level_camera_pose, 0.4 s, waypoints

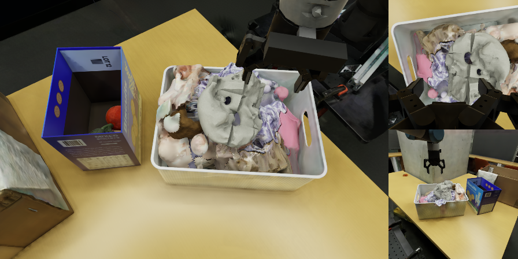R 140 375 287, -3 100 1, -98 -3 20, 85. Camera 686, -1 89 45, 100 1 0
R535594322497600501402497520085

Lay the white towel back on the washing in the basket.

R535593322497600501402497520085
